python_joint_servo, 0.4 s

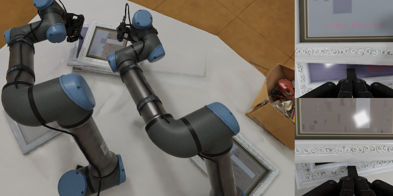R joints -48 -133 -63 -61 93 -53, 691 213 125, 13 18 -98, 99 7 14, 1. L joints -53 -122 -80 -67 77 123, 672 507 124, 15 -17 -97, -99 -6 -14, 1. Camera 125 -14 1148, 30 9 -95, 28 -96 0
right.servo_j([-0.835, -2.326, -1.101, -1.067, 1.628, -0.924])
right.gripper.move(0.001)
left.servo_j([-0.931, -2.123, -1.398, -1.168, 1.344, 2.139])
left.gripper.move(0.001)

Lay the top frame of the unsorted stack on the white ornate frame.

right.servo_j([-0.832, -2.342, -1.112, -1.041, 1.626, -0.920])
right.gripper.move(0.000)
left.servo_j([-0.935, -2.135, -1.417, -1.137, 1.345, 2.134])
left.gripper.move(0.000)
